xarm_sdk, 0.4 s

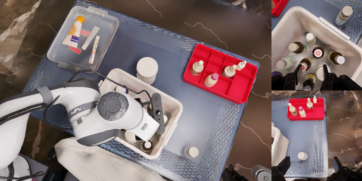R 351 -409 395, 48 1 -88, -2 -100 -2, 88. L 395 -84 233, 12 -20 -97, -87 -48 0, 47. Camera 276 -107 1113, 24 10 -97, 40 -92 0
right.set_servo_cartesian([351.1, -409.2, 394.9, -178.6, -28.5, -1.6])
right.set_gripper_position(850)
left.set_servo_cartesian([394.8, -84.4, 233.3, -179.8, -13.4, -61.1])
left.set_gripper_position(450)

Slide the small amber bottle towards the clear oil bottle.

left.set_servo_cartesian([400.4, -108.5, 219.7, -180.1, -12.0, -65.8])
left.set_gripper_position(451)
